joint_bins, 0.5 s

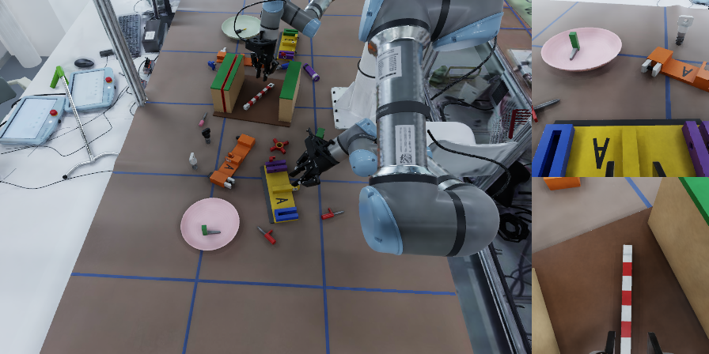R joints 31 -57 98 -75 106 16, 446 -82 104, 16 23 -96, 82 -57 0, 34. L joints 1 -70 -122 -111 -45 -107, 307 441 73, 69 13 -71, 19 -98 0, 40. Camera 377 1112 1026, 3 -58 -82, -100 -4 0

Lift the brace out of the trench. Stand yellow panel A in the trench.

128 129 125 130 128 128 99 128 128 128 128 128 128 116
